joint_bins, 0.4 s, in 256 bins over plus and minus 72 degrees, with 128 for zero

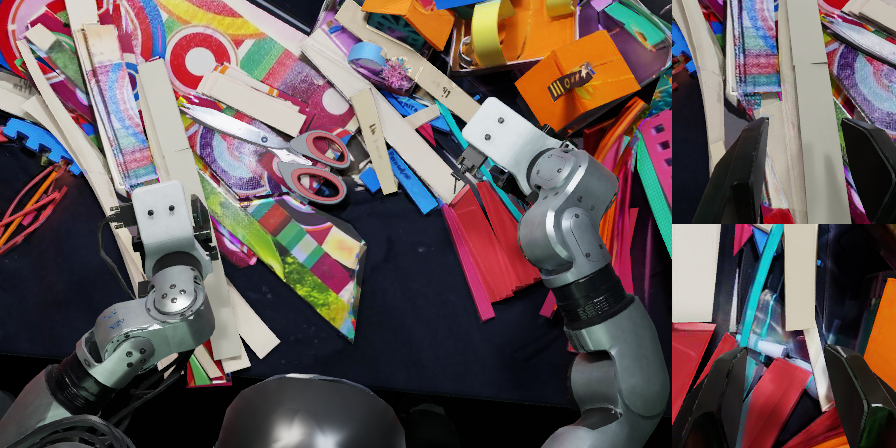R joints -66 -43 34 11 -4 58 60, 385 -155 89, 42 21 -88, 81 -52 26, 42. L joints -17 50 -15 -36 -86 31 77, 282 203 74, 72 28 -63, 33 -94 -4, 41. Camera 114 2 965, 19 2 -98, 13 -99 0

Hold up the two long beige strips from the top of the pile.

124 132 133 139 125 121 128 129 123 121 122 133 133 127 133 128
